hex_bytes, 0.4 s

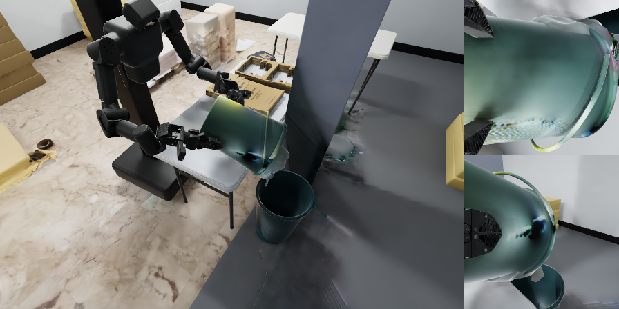R -63 781 742, 91 40 10, -39 91 -12, 0. L 24 795 971, 23 22 -95, 40 -91 -12, 108. Camera 1010, -1 75 66, 100 1 0

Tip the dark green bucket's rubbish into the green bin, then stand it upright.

8257A983280B7FF7FEFFF82F8548268368047B0000
